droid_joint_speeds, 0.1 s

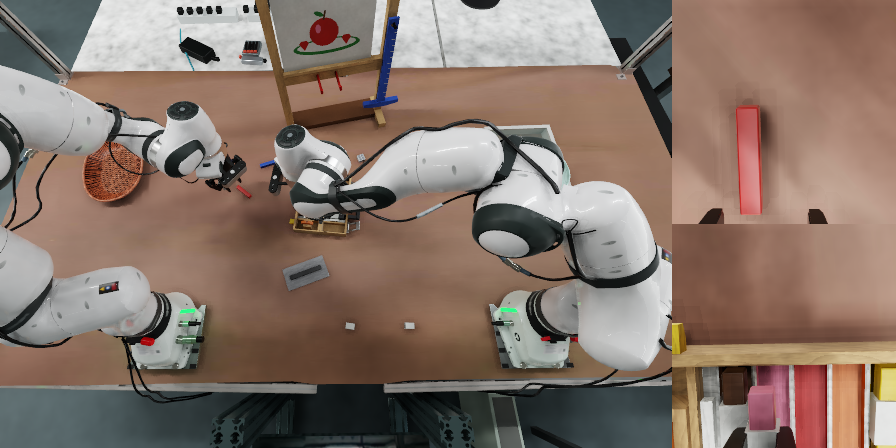R joints 55 49 8 -77 -8 125 -18, 349 117 52, -1 -1 -100, 100 -10 -1, 17. L joints 16 14 -31 -145 21 155 96, 435 387 45, -1 1 -100, -77 64 2, 45. Camera -58 18 928, 36 1 -93, 0 -100 -1

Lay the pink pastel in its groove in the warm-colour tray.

[0.00, 0.04, 0.00, 0.04, 0.00, 0.00, 0.00, 1.00, -0.07, 0.08, 0.09, 0.02, 0.11, 0.07, -0.10, 0.51]
